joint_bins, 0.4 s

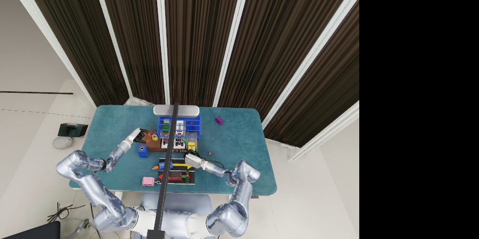R joints 58 -88 -12 -69 -101 71 -66, 435 -89 121, 69 2 -72, -3 100 0, 40, tips -23 94 112, -39 127 134, -34 77 77, -48 82 64, -65 80 58. L joints -60 -50 5 -108 54 51 -46, 454 175 251, 1 -93 -36, 100 3 -5, 21, tips -6 100 113, 12 116 145, 13 82 72, 32 78 72, 49 80 66. Camera -93 -35 1273, 56 3 -82, 5 -100 0

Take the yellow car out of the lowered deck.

113 149 153 26 185 107 27 61 128 128 128 128 128 128 128 128 128 128 128 128 128 128 128 128 128 128 128 128 128 128 70 128 128 128 128 129 128 128 128 128 128 128 128 128 128 128
